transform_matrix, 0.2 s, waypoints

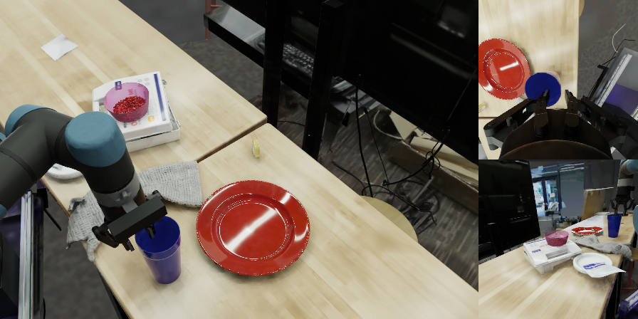R 378 -140 163, 7 3 -100, -94 -33 -8, 36. Camera 418 -665 924, 19 64 -74, 96 -29 0
matrix: 0.333 -0.940 0.071 0.378 -0.943 -0.332 0.031 -0.140 -0.006 -0.077 -0.997 0.163; gripper: 0.036

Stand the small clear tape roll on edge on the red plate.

matrix: 0.333 -0.943 0.001 0.393 -0.943 -0.333 0.001 -0.126 -0.001 -0.001 -1.000 0.196
